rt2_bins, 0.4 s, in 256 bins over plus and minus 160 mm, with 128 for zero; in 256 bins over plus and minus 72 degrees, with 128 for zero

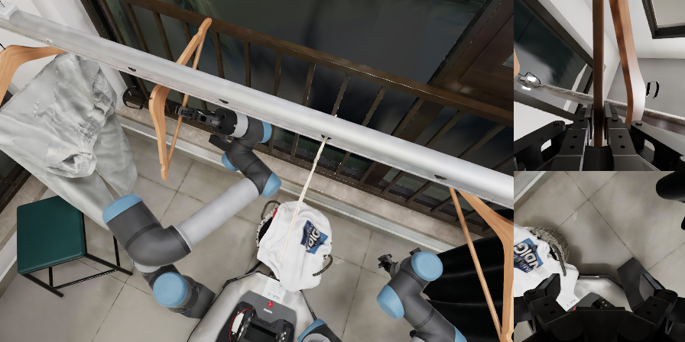R 331 -352 758, 1 -1 -100, -65 -76 0, 85. L 416 395 1209, -47 60 64, -35 -80 49, 11. Camera 17 11 1942, 39 17 -91, 40 -92 0

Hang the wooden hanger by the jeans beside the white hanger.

0 128 128 128 128 128 128 0 135 54 127 128 128 128 255
